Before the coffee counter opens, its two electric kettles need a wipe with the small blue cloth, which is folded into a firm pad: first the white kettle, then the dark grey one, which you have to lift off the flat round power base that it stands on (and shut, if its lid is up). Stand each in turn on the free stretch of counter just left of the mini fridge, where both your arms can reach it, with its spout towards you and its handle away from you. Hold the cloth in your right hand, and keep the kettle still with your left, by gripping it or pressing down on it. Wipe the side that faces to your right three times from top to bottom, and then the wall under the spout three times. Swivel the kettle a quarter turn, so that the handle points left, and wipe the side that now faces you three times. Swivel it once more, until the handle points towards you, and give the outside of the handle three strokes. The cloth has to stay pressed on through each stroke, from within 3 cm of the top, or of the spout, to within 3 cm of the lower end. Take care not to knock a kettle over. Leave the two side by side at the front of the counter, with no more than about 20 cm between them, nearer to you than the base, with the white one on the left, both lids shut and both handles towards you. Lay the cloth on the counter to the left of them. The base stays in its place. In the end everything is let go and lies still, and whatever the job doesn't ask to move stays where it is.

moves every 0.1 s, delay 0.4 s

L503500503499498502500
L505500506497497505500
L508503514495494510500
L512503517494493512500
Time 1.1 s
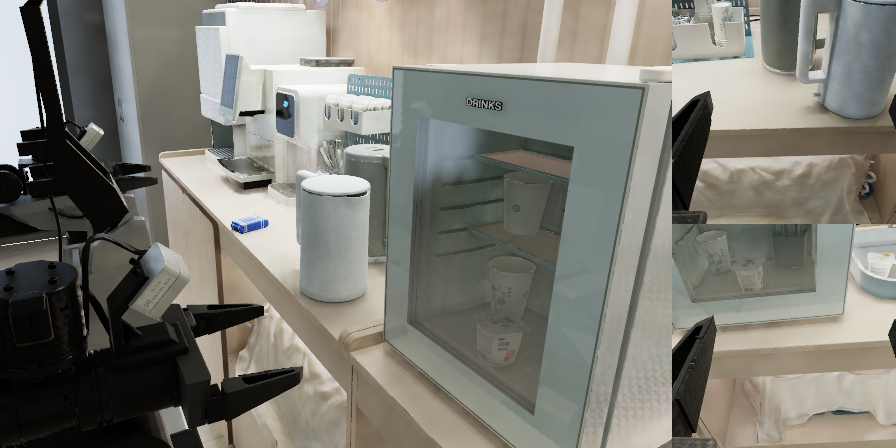C519 R486566352589502546546509411092 L410565497589504545545502411091

L514505520492493514500
L512506526492491514500
L513507526492494512500
L512507531492492511500
L508510539492489512488
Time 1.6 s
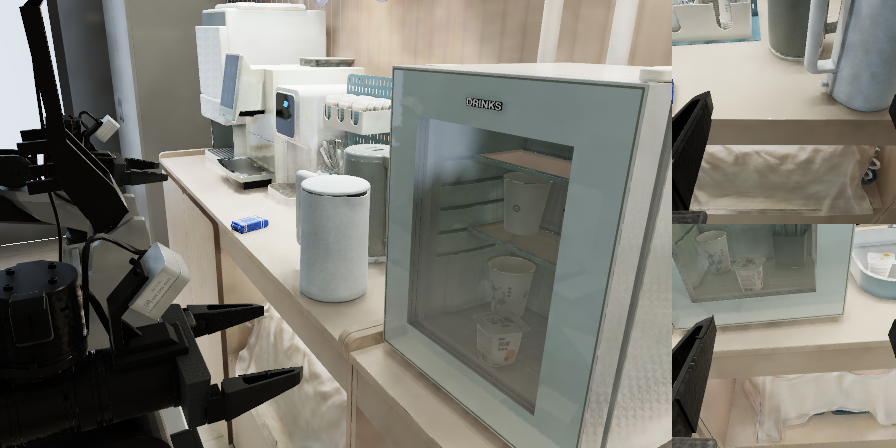C519 R486566352589502546546509411092 L414565502585517549550502413091

L513510533492496511488
L510513539492494510493
L510515541492495510500
L509519544492495510500
L509520547492496509500
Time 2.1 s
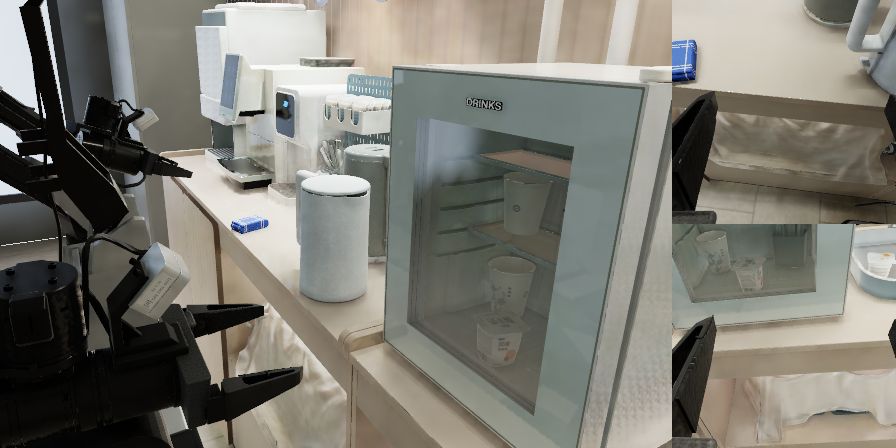C519 R486566352589502546546509411092 L421567516575538554558502419083

L509524551492496508500
L508526554492496508500
L507532556493497508500
L507534557493497507500
L507540559493496507500
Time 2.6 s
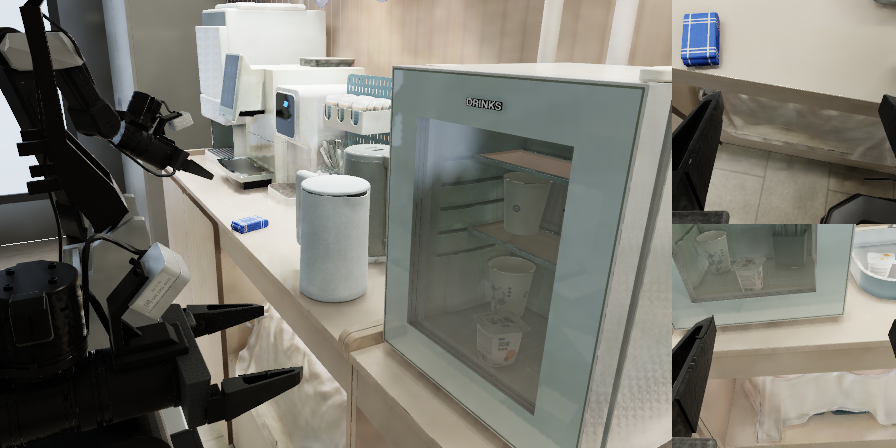C519 R486566352589502546546509411092 L426575536564556553563502422080

L508543560493497506500
L507550557493497506500
L506553555493497506500
L504546538494498506500
L503537525496499504500
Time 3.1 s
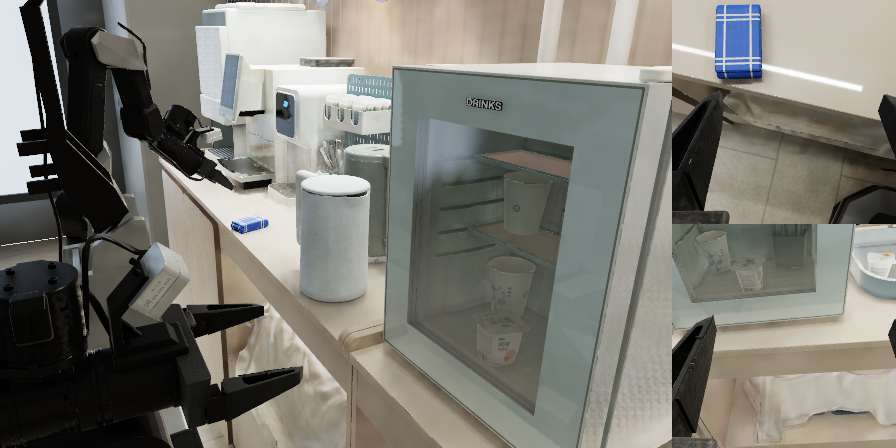C519 R486566352589502546546509411092 L430590564555568549566501425080

L501519511498499502500
L498507505
L497500502
L497500502
L498500502
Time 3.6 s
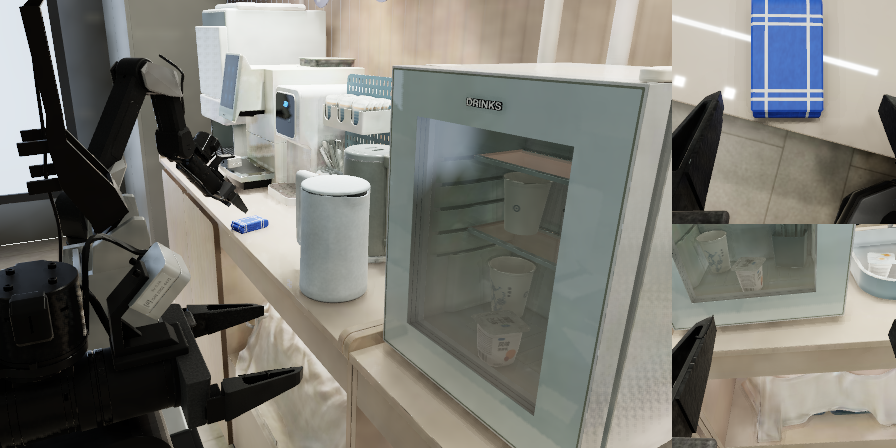C519 R486566352589502546546509411092 L434610583548576543567499426080

L498500501
L498500501
L498500501
L497500501
L498500501
L498500501
L498500501
L498500501
L497500501
L498500501
L498500501
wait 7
L500513501
L501527502
L501535501
L502534499
L503522501
L503515501
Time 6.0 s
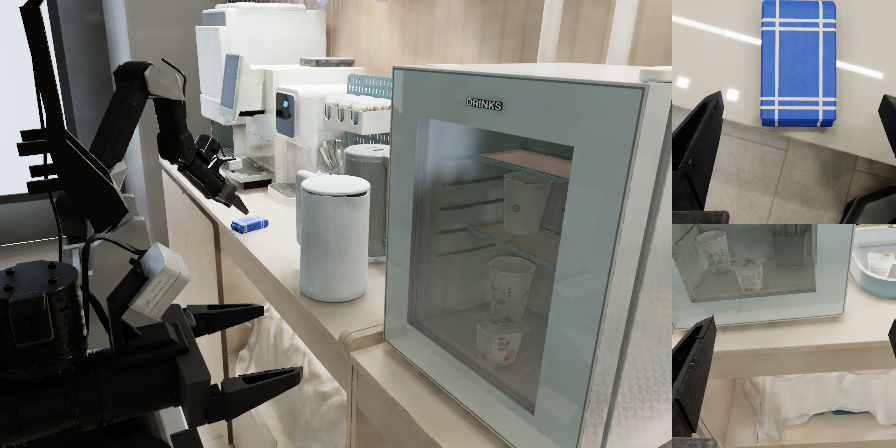C519 R486566352589502546546509411092 L434612585548575545568500427080

L502508501
L501503500
L501502500500500500460
L501502499500500500460
L501502499499500500460
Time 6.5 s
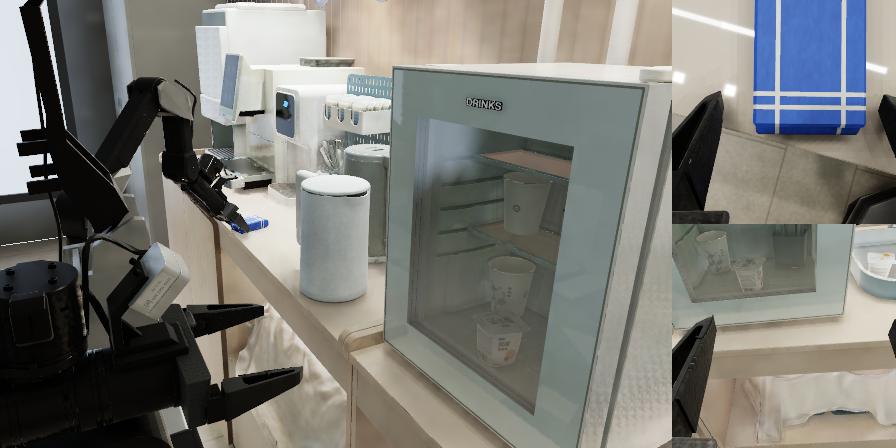C519 R486566352589502546546509411092 L434624586547577544568500427080

L501502499499501500460
L501502499499501500460
L501502498499500500460
R500498507498496501484 L501494498
R500497515496491502484 L501487498
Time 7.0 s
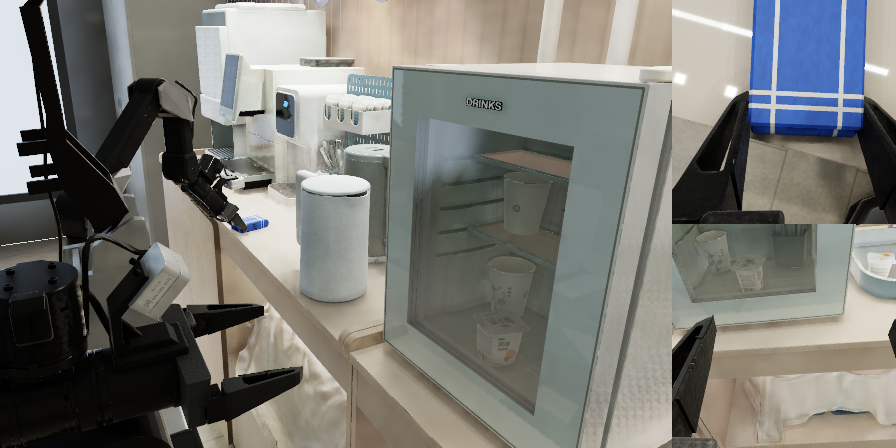C519 R486566352589502546546509411092 L434624586547576544569500427051

R501495525493485503491 L503481494500507500490
R501494533491481504500 L506479491501512500490
R502495535491480505500 L508483480500517501490
R504496533492482505500 L510487471499522501490
R502498535492481504500 L513487459497524501490
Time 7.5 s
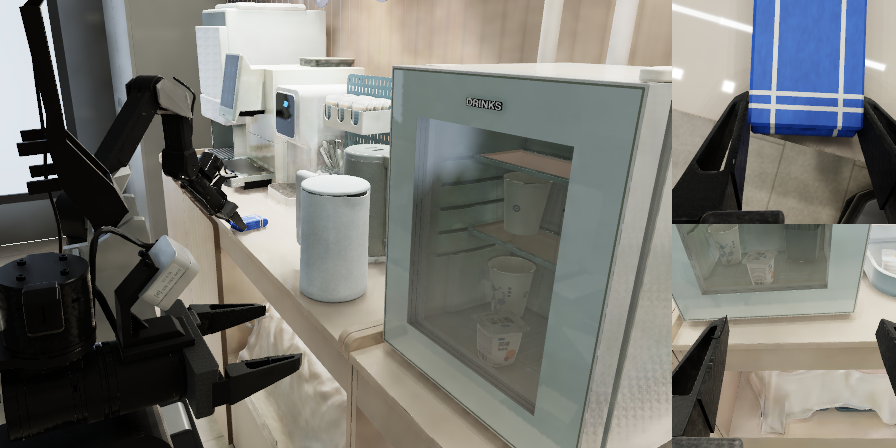C519 R486566356585505553552506415077 L434622585547577542567499426051

R502498535492481503500 L516487450497525501490
R502499535493481503500 L517484440497527502490
R504500535493482503500 L516482435497528502490
R504503536494481503500 L516480432497527501490
R504504538494481503500 L514480431498527501490
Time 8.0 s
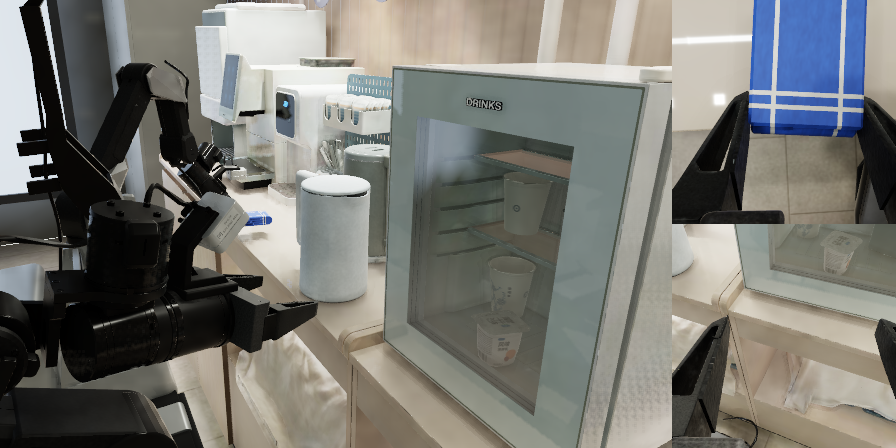C519 R485565373562521576578499437076 L438615572557579523538499407051

R505506538494482502500 L514481431498527501490
R504507540496481502500 L514480432498526501490
R504510541497481502500 L515481435498526501490
R504512542497481501500 L515481437498526500490
R504514544497480501500 L517482438498525499490
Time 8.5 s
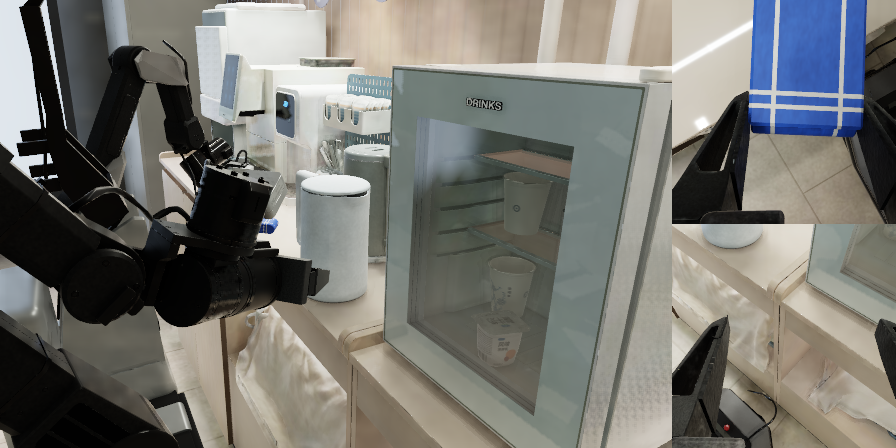C519 R486566390533533589594498466076 L445606540558581492491496400051

R504516546498480501500 L520481439499525498490
R502519549500480501500 L522482440500524498490
R500521550501479501500 L523483441500523497490
R496523553502478501500 L525484438499523496490
R494523555502478501500 L527484436499523496490
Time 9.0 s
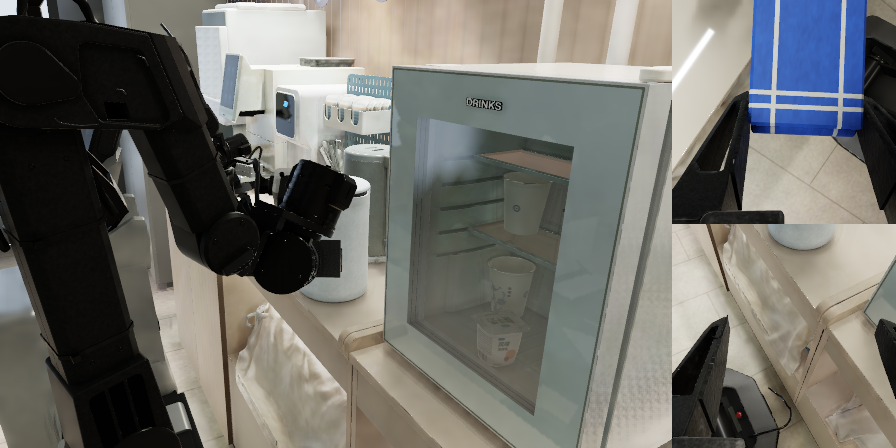C519 R487572411500538592600499501076 L453597509547581466450492414051

R492518542502483501500 L528485435499523495490
R493512529501488501500 L527488436499521495490
R495504514501494500500 L520492449499516497490
R499501506 L514494462500512498490
L507497481500506499490
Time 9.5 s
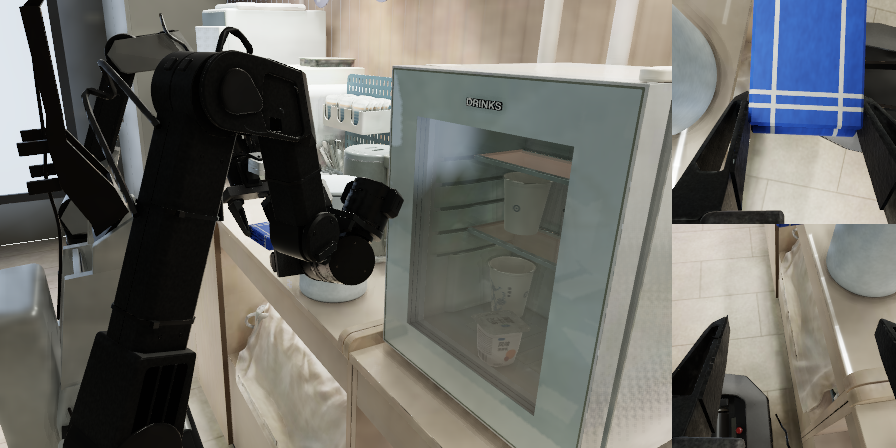C519 R485581435466535587593499536076 L465589480536578449421497439051

L503499492
L500501498
hold
hold
hold
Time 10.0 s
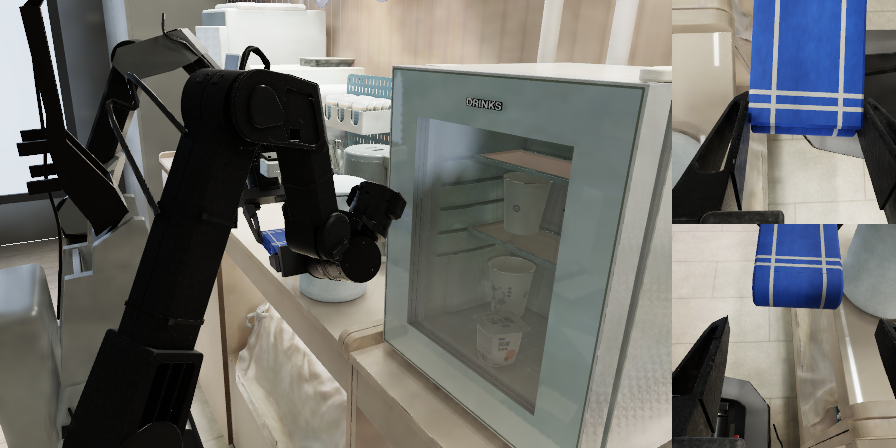C519 R483583440460534585590499543076 L473585462528577443410501457051

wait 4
R495503507501502501500
R490506514503505502500
R485508525502503500500
R483507531
R486502533
R488499530502499499500
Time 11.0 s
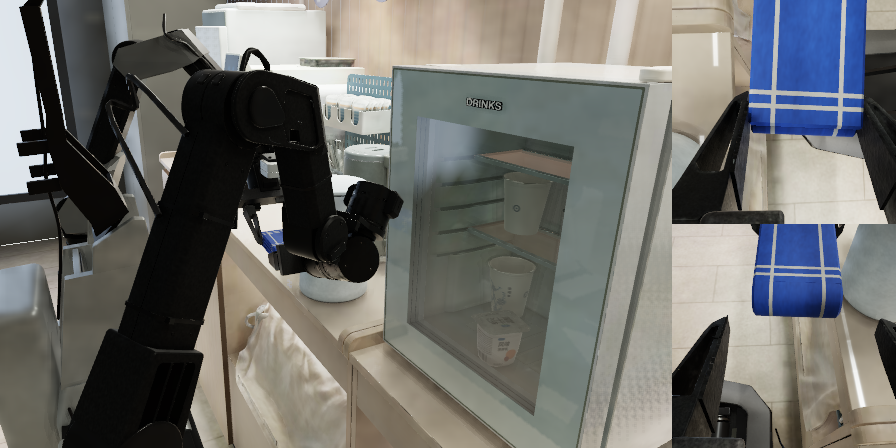C519 R482583442461532586591500541076 L473585462528577442410500457051

R492500522
R494499517
R499498509
R500498504
R501499502501500499460
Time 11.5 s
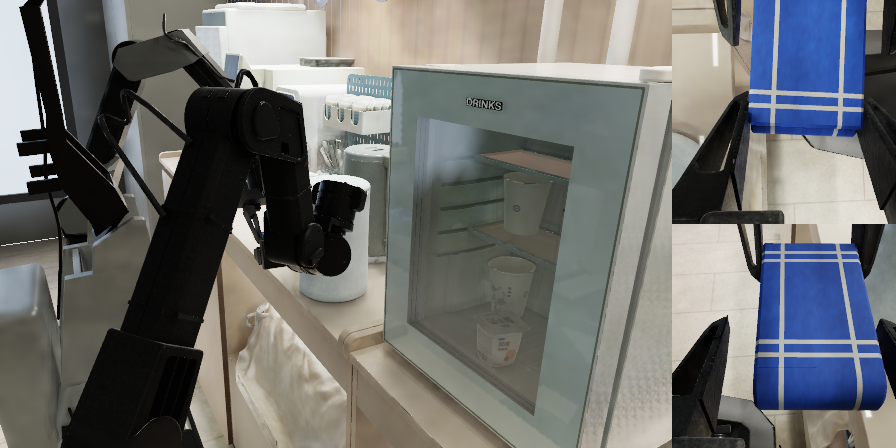C519 R475587455461533586591501540076 L473585462528577442410500457051

R501499501501500499460
R501499501501501499460
R501499501501500500460
R500498501501500499460
R501498501501500499460
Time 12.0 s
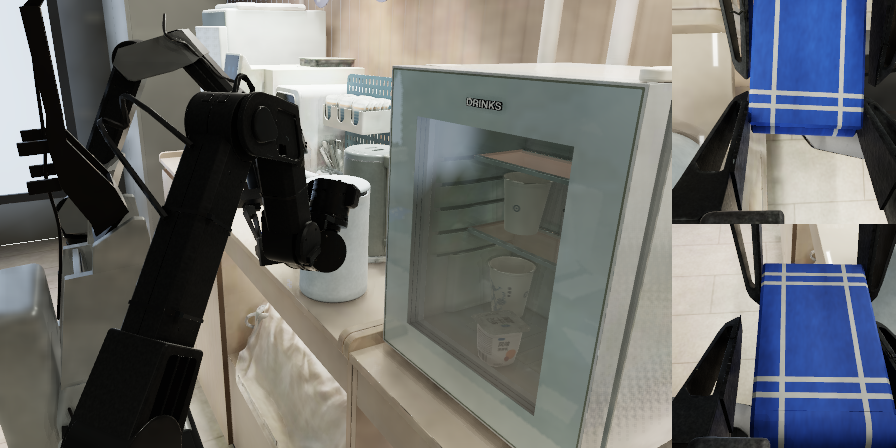C519 R474587458462532586591500540057 L473585462528577442410500457051

R501498501
hold
L500500500500500500519
L500500500500500500519
L500500500500500500515
hold
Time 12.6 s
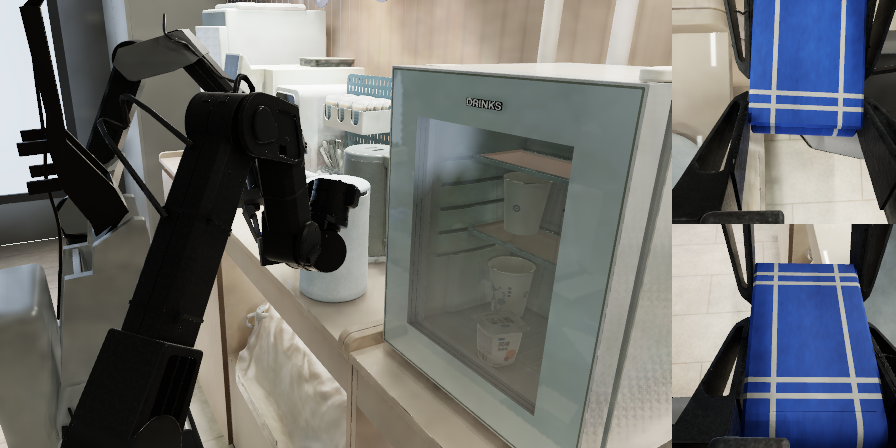C519 R474587458462533587592500540052 L473585461527577442410500457051

hold
hold
hold
hold
hold
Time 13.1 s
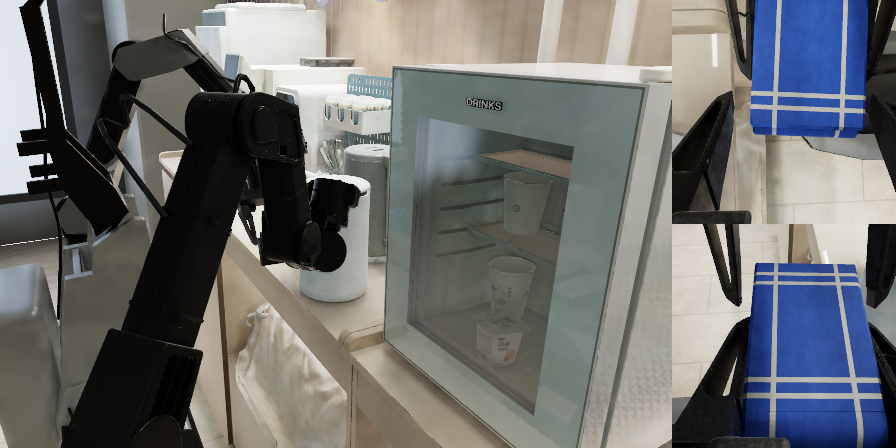C519 R474587458462532587592500540052 L473585461528577442410500457068

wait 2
L498492505
L496484509
R505499488 L497480515500493499500
R510497476 L499480518501486498500
R514487464497512500490 L498490523502478498500
R515477459495523500490 L499499526502473497500
R509467456497524499490 L496504529502472497500
R506467456498523499490 L494504530502473497500
R505471455498524500490 L494504529501474497471
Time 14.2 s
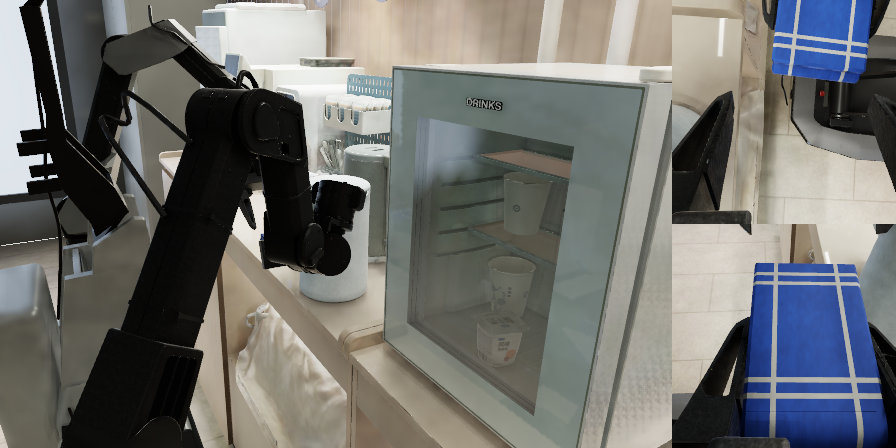C519 R477586453464533587592500538052 L472579467535577447417500445068

R503474453498524501490 L496503528501476496471
R500483462498517501490 L497504529501476495483
R498489472499512500490 L497504530501476494500
R498499485498506501490 L497506533501476494500
R496504493 L498506536501476493500
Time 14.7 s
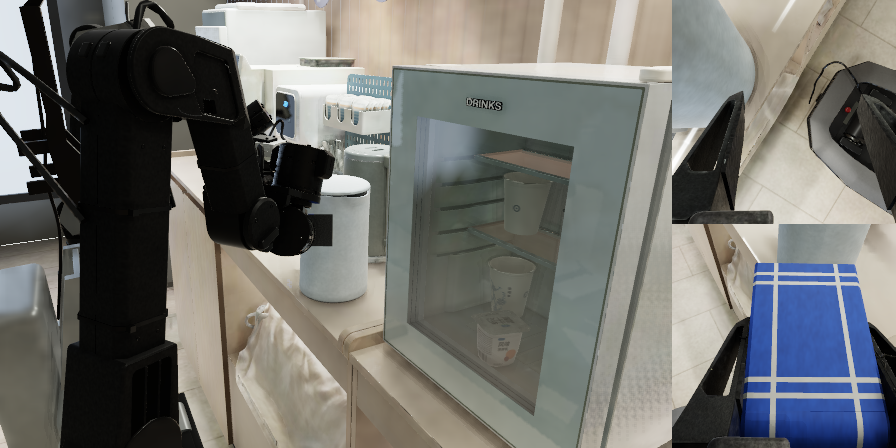C519 R484570433506536593600499494052 L471581482558576472453504412050

R498505497 L499508537501476492500
R499505498 L498509536500476491500
R499505498 L497511531500479492500
R499505498 L497511527500481493500
R499506498 L498510521500482493500
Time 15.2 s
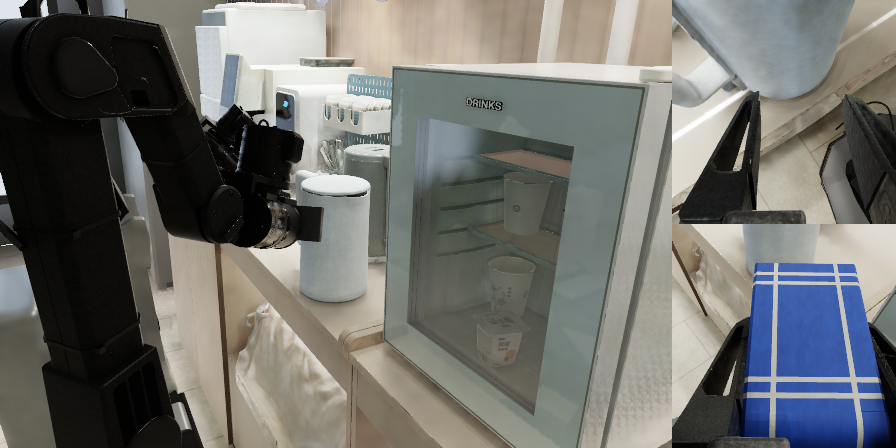C519 R485565424520536591598499479052 L471582498573568503496509401040

R499506498 L499510518500484493500
R499505498 L501509514500486493500
R499504498 L503509511500486493500
R499504498 L505509508500487492500
R499505498 L506509507501489492500
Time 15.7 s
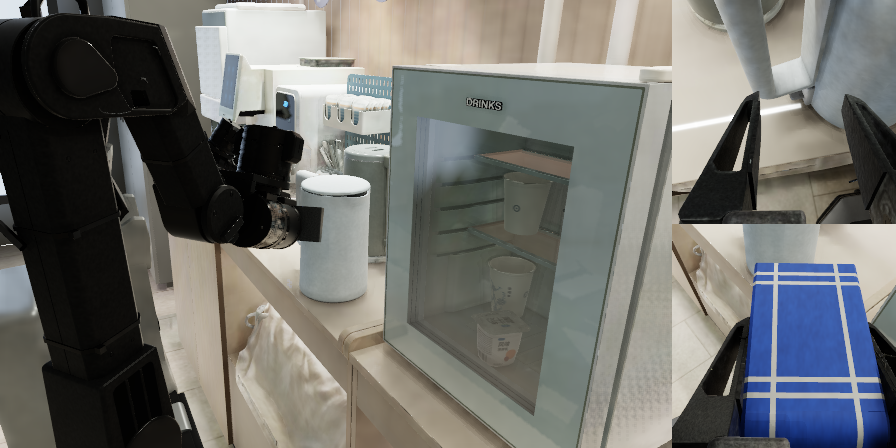C519 R485565424520536591598499479052 L471585513577556531533507406040

R499506498 L504508504501492495500
R499505498 L503507502500494497500
R499504498 L502503500500498498500
R499505498
R499506498
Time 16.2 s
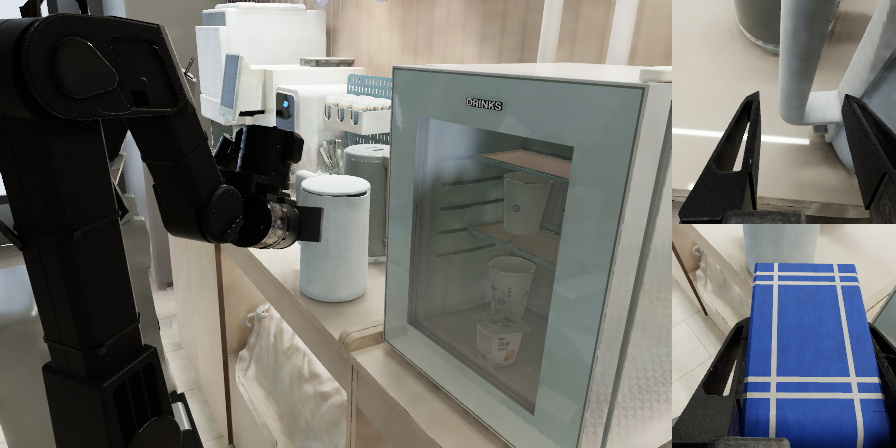C519 R485565424520536591598499479052 L473588519574545550556501417040

R499505498
R499504498
R499504498
R499505498
R499506498
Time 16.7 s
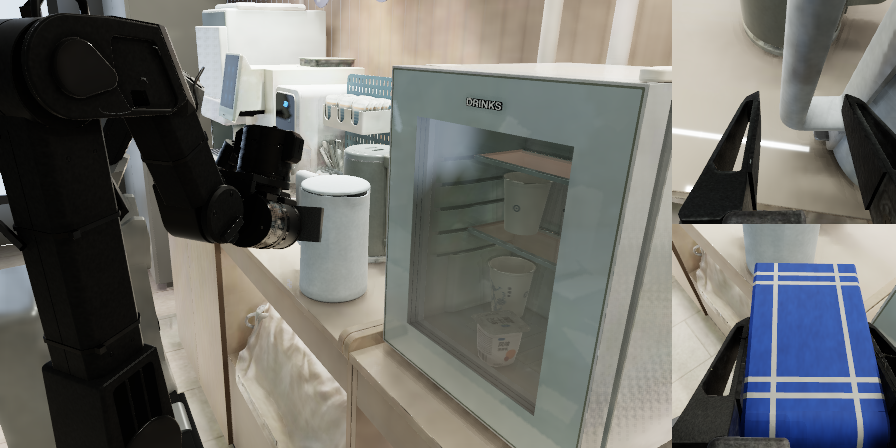C519 R485565424520536591598499479052 L474589520573543553559499419040

R499505498
R499505498
R499505498
R499505498
R499504498
R499504498
R500504498
R500504499
R500504499
R499503499
R499503499
R499503499
R500503498
R500503498
R499504499
R499504499
R499503499
R500503499 L508505506501499499500
R500503499 L516510511501499498500
R499503498 L518512514501499498500
R499503499 L517509515502499498500
R499503499 L514506513502499498500
R500503499 L512506511
R500503499 L508504508501499498500
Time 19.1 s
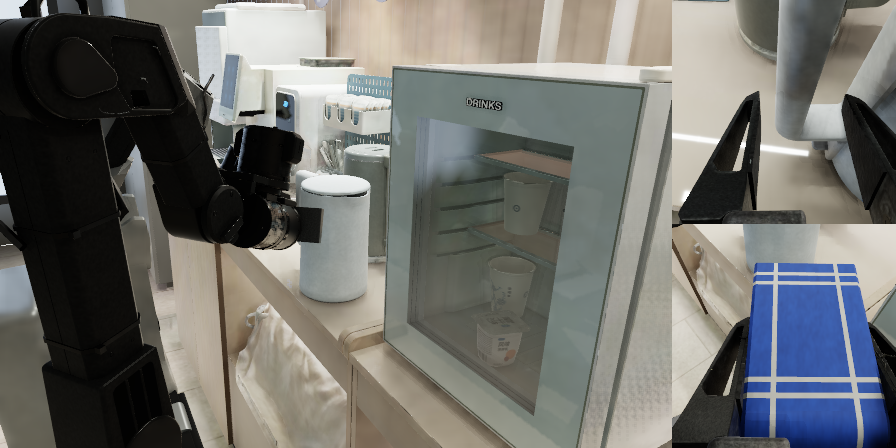C519 R485565424520536591598499479052 L478592521574541553558499419040

R499503498 L506502507
R499504498 L503501504
R499504499 L501499503
R500503499 L500499502500500500460
R500503499 L500499502500500500460
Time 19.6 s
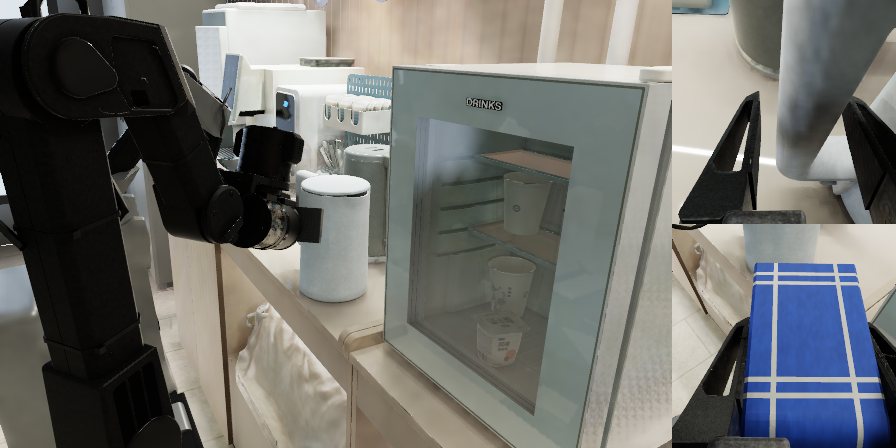C519 R485565424520536591598499479052 L483595526575538554559500419040

R499503499 L500499503500499500474
R499503499 L500499502499499499476
R500503499 L500499502499499499476
R499503499 L500499502500499499476
R500503499 L505494506500503498490
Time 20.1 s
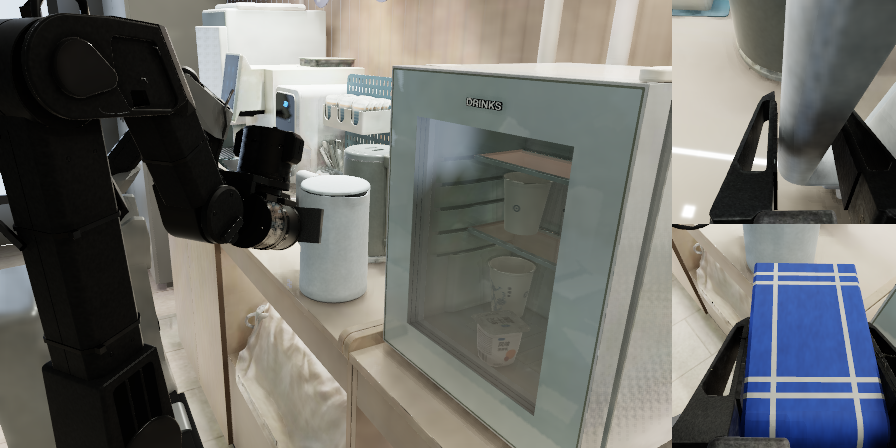C519 R485565424519536591598499479052 L484595526575538554558500419024

R500503499 L511489511501506496490
R500503499 L514491515501511497490
R499503499 L517494515500516498490
R499503499 L515494516500517498490
R500502499 L513495516499517498490
R500502499 L512495514499518498490
R500502499 L511495514499519498490
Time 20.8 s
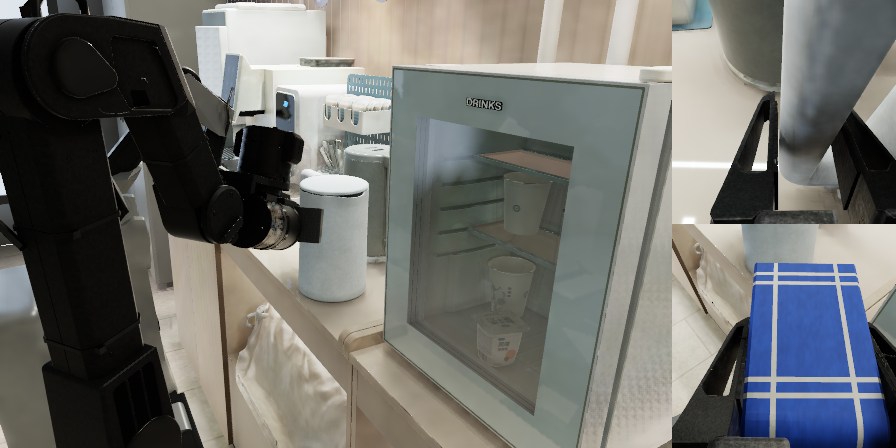C519 R485565424519536591598499479052 L487595529582538543546502411024

R499503499 L511495512500519498490
R499503499 L511494512500518498490
R499502499 L509494511500513498490
L507494511500508498490
L504497508501503499490
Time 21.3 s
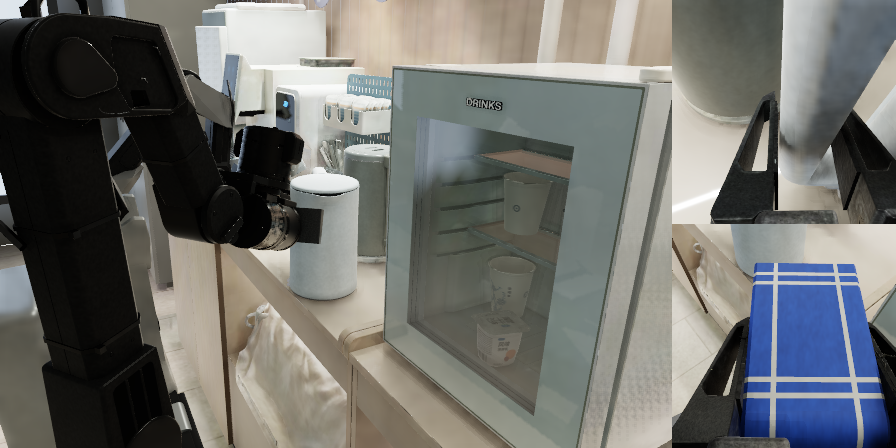C519 R484565423519537591598499479052 L493595532592538510510501401024

R500502499 L502500507500500500490
R500502499 L501499507500498500517
R500502499 L500498507500498499517
L500498506501498499513
L499499505
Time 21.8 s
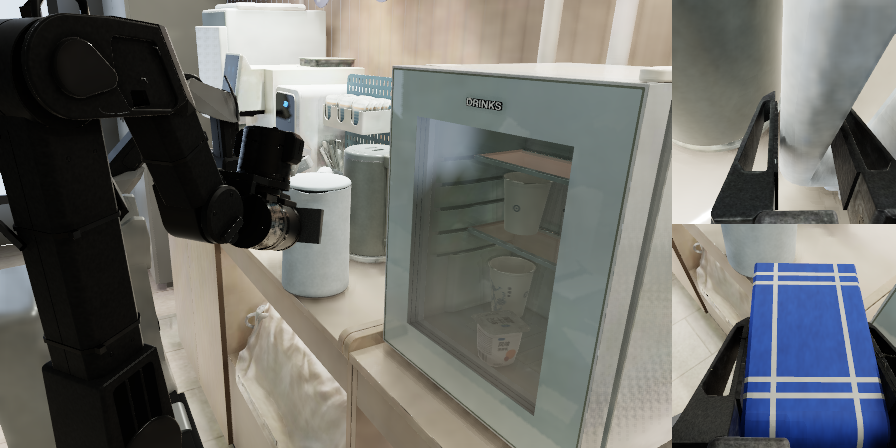C519 R484565423519537591598499479052 L496596533592538490489500401024

L500499503
L500499503
L500499503
L500499503
L500499503
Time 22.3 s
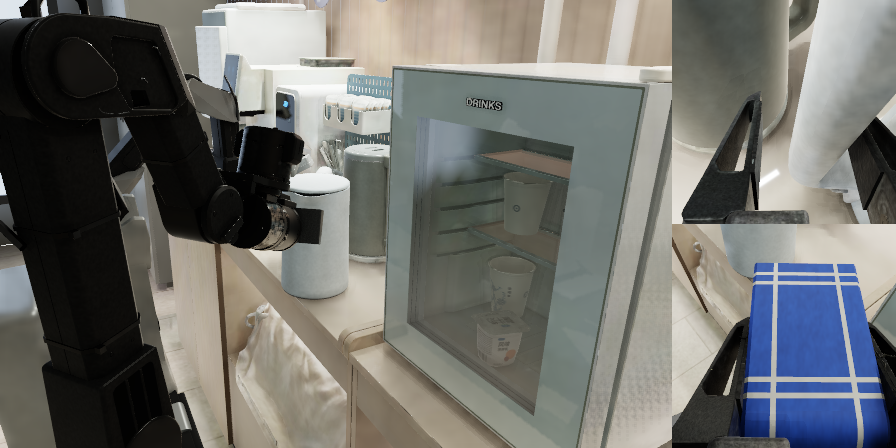C519 R484566423519537591598499479052 L496595534592537491490500400039

L500499503
L500500503
L500500502
L499500502
L499500502
hold
L500499502
L500499502
L499500502
hold
L500500502
L500499502
L499500502
L499500502
L500500502
L500499502
hold
L499500502
L499500502
L500500502
L500500502
hold
L499500502
L494498502
L489495503
L480492504
L475488504
L473487505
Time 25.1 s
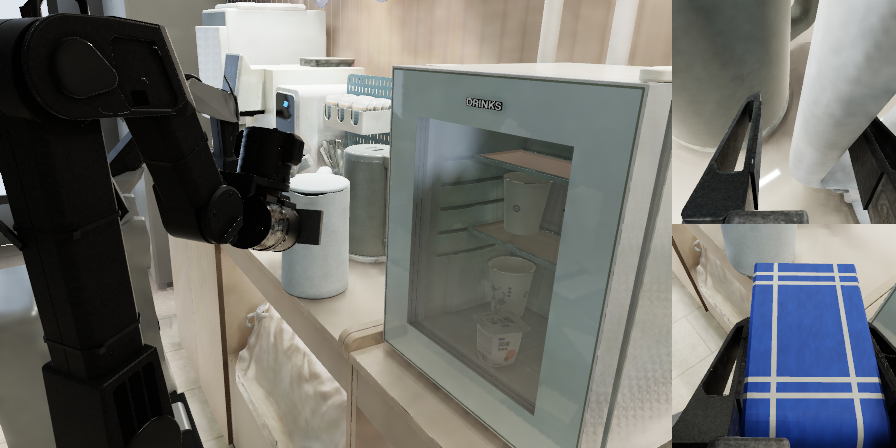C519 R484566423519537591598499479052 L496595534592537491491500400039

L473487504
L478485505497495504500
L484484505495491507500
L489477504496489507515
L491475504496489506515
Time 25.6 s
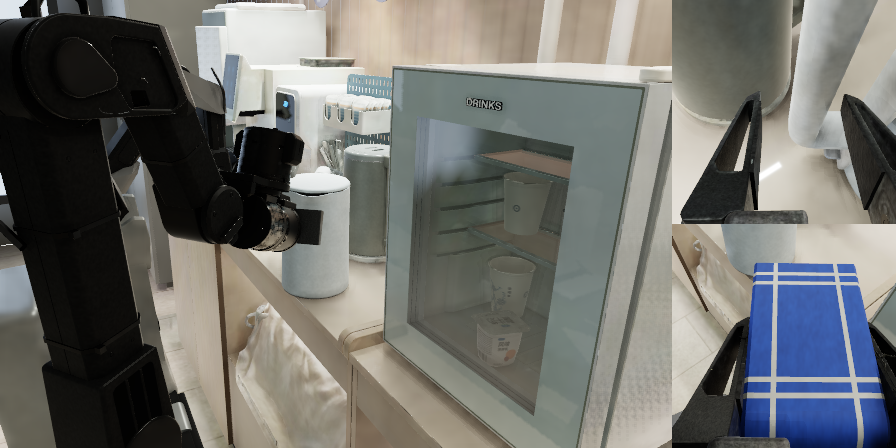C519 R484566423519537591598499479052 L486591536592537493492501400039

L493472504496489505509
L494471504496489505500
L496469503496488505500
L498468503497488505500
L501469501497487505500
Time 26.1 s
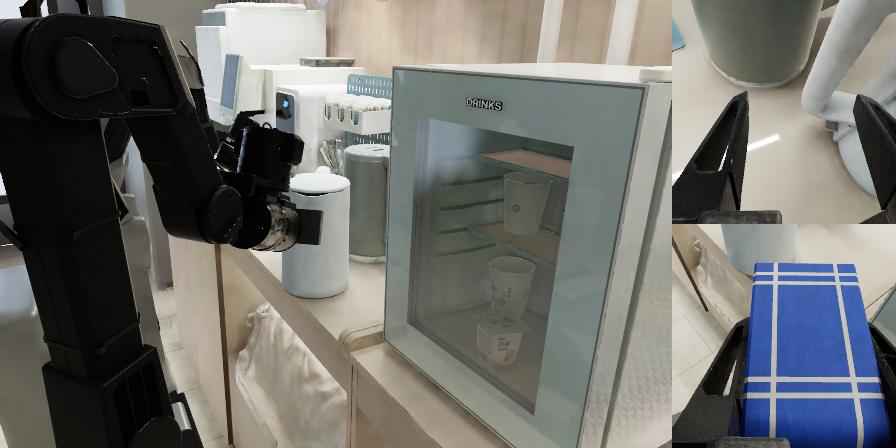C519 R484566423519537591598499479052 L478583540587549506511493401053

L503471500497486505500
L507474498497485505500
L510477497498484505500
L514481494498484505500
L517484491498484504500
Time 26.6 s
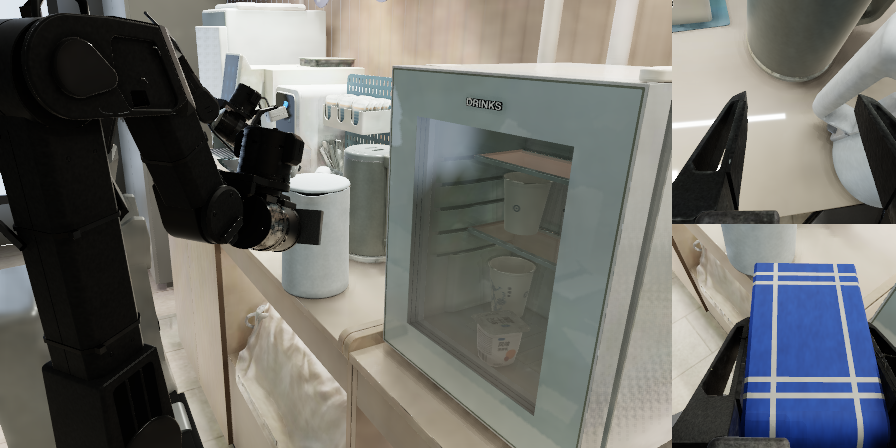C519 R484566423519537591598499479052 L476571543577559524538488408054

L519488489499484504500
L520493487499484505500
L521497483499483505500
L521500481500483505500
L519503481500485504500
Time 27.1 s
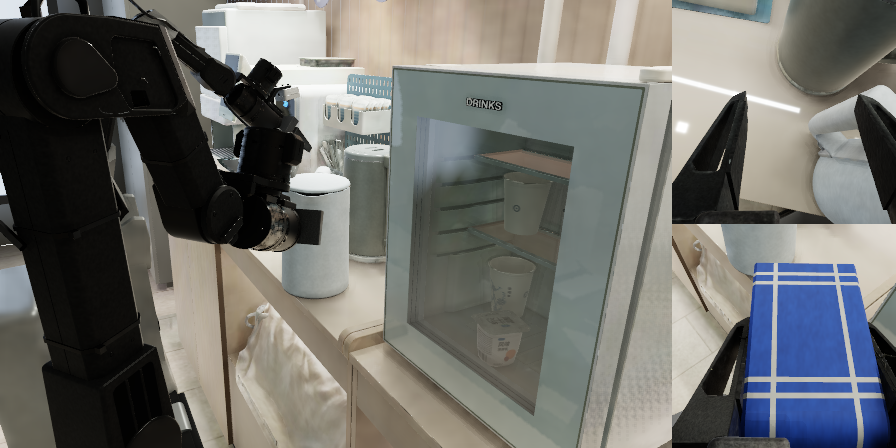C519 R484566423519537591598499479052 L480561543559567545568489427054

L517505482501486503500
L513507484502486503500
L512508484502488502500
L510509486502490502500
L508509488502490501500
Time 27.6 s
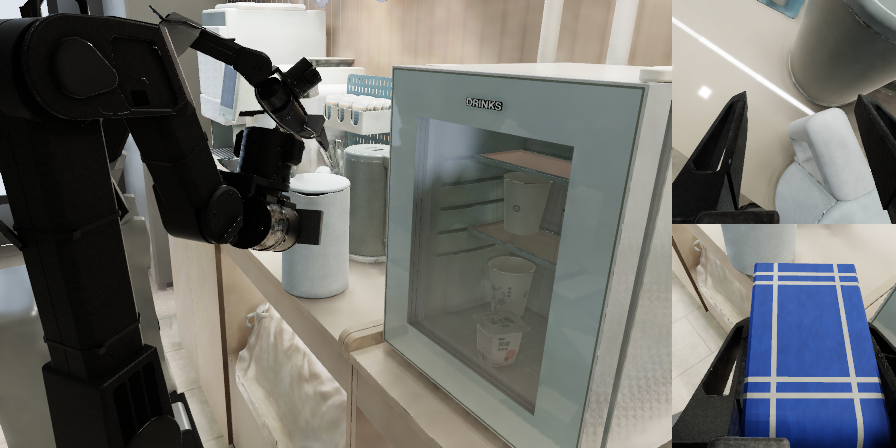C519 R484566423519537591598499479052 L487560537535570562589495455054

L506509490502491501500
L504509492502492501500
L503508494502492500500
L502507494502493500500
L502506495501495500500
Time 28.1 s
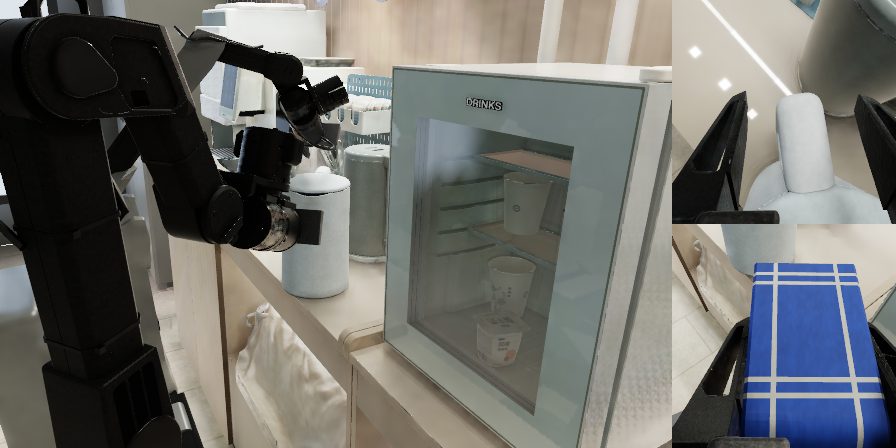C519 R484566423519537591598499479052 L491563532517568571597498478054

L502505496501497501500
L501503498
L502503497
L501501498
L501501498
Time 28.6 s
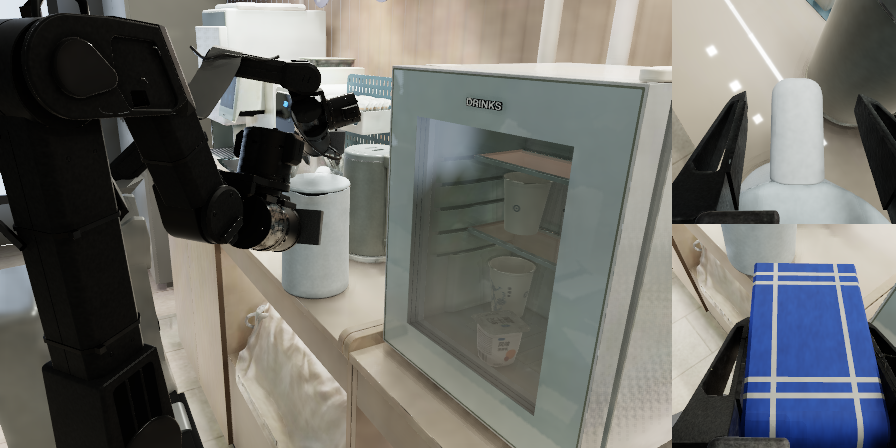C519 R484566423519537591598499479052 L491566531507565576600499491054

L500502497
L500502498
L500502498
L501501498
L501501498
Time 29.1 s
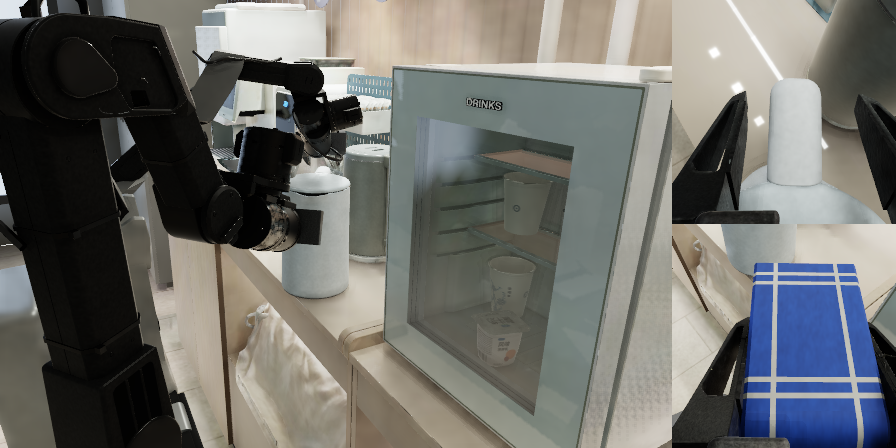C519 R484566423519537591598499479052 L491566531506564576600499492054

L501501498
L500501498
L500502498
L500502498
L500501498
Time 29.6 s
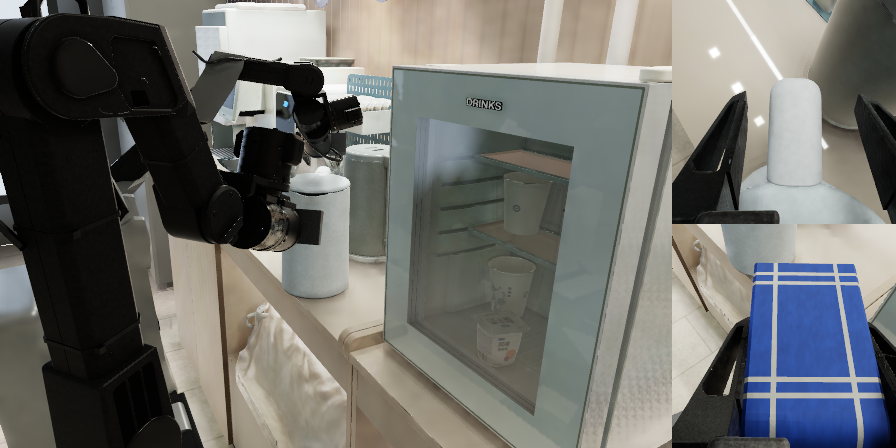C519 R484566423519537591598499479052 L491566531507564576600499492054

L500501498
L500501498
L500501498
L500501498
L501501498
L501501498
L501501498
L500501498
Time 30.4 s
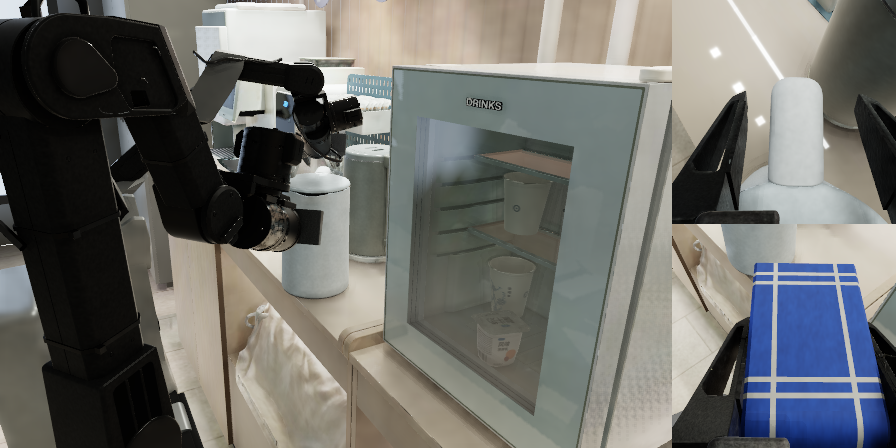C519 R484566423519537591598499479052 L491567531506564576600500492054

L500501498
L500501498
L500501498
L501501498
L501501498
L500501498
L500502498
L500501498
L501501498
L500501498
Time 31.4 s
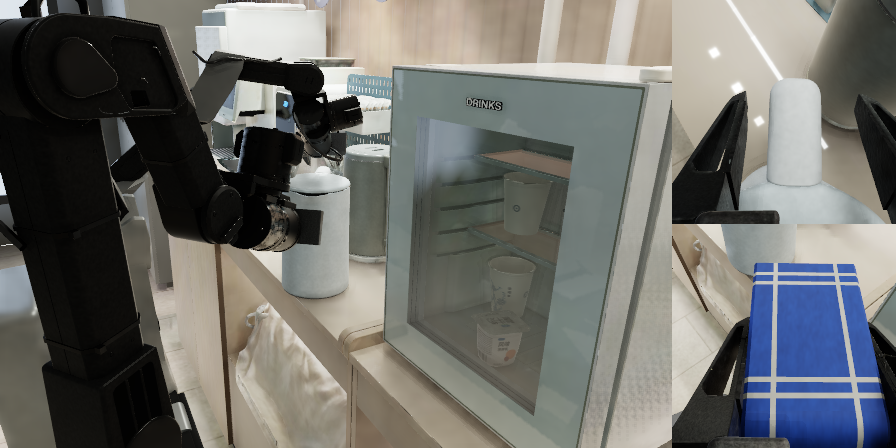C519 R484566423519537591598499479052 L491566531506564576600499492054

L500501498
L500501498
L501501498
L501501498
L500501498
L500501498
L500501498
L501501498
L500501498
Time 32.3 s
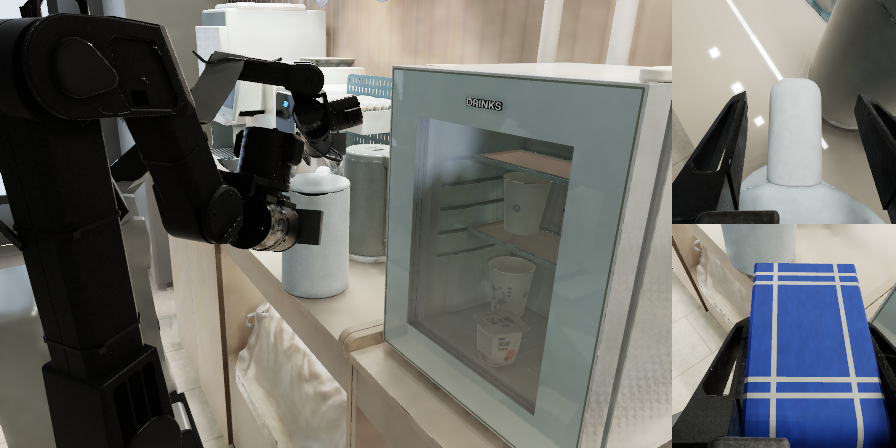C519 R484566423519537591598499479052 L491567531506564576600499492054

L500501498
L500501498
L501501498
L501501498
L500501498
